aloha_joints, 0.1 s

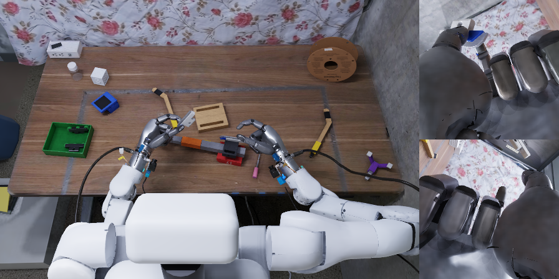R joints -27 -81 -87 -110 46 58 -15, 430 -130 255, 5 99 12, -96 1 27, 29, tips -54 -144 235, -51 -180 234, -23 -145 131, -4 -146 130, 13 -153 123. L joints 79 11 5 -115 -10 -9 -14, 460 57 256, 12 -98 16, 95 7 -30, 9, tips -54 163 214, -56 181 214, -29 158 121, -10 158 117, 5 162 110. Camera -166 -42 1252, 50 1 -87, 1 -100 0
[1.383, 0.198, 0.084, -2.010, -0.178, -0.149, -0.251, 0.10, -0.054, 0.163, 0.214, -0.056, 0.181, 0.214, -0.029, 0.158, 0.121, -0.010, 0.158, 0.117, 0.005, 0.162, 0.110, -0.472, -1.409, -1.513, -1.924, 0.809, 1.006, -0.270, 0.30, -0.054, -0.144, 0.235, -0.051, -0.180, 0.234, -0.023, -0.145, 0.131, -0.004, -0.146, 0.130, 0.013, -0.153, 0.123]

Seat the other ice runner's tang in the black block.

[1.367, 0.258, 0.056, -2.040, -0.138, -0.128, -0.272, 0.00, -0.054, 0.163, 0.214, -0.056, 0.181, 0.214, -0.029, 0.158, 0.121, -0.010, 0.158, 0.117, 0.005, 0.162, 0.110, -0.441, -1.513, -1.500, -1.919, 0.832, 0.986, -0.190, 0.34, -0.054, -0.144, 0.235, -0.051, -0.180, 0.234, -0.023, -0.145, 0.131, -0.004, -0.146, 0.130, 0.013, -0.153, 0.123]
